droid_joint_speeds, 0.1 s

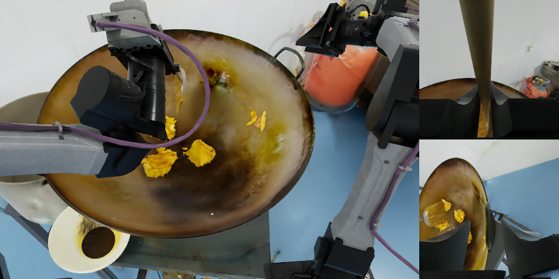R joints -21 117 105 -26 -56 6, 520 -361 992, 71 61 -35, 34 -73 -59, 50. L joints -59 96 61 74 -52 20, 345 8 1135, 92 -1 39, -10 -98 20, 12. Camera -142 -40 1418, 63 -8 -77, -8 -100 4

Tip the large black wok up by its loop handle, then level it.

[0.15, -0.02, -0.24, 0.35, 0.14, 0.11, 0.42, 0.00, 0.00, 0.00, 0.00, 0.00, 0.00, 1.00]
